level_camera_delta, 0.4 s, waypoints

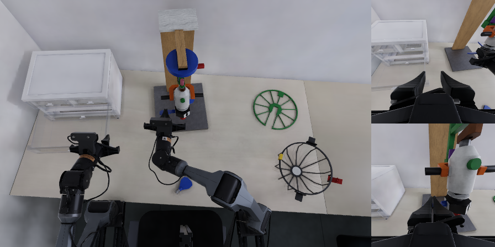R -66 865 397, 1 24 97, 100 1 -1, 0. L -291 806 264, 3 63 78, 100 -1 -3, 34. Camera 1088, 2 93 37, 100 -2 0

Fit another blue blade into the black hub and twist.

R499503476498493499500 L502502501499501500501
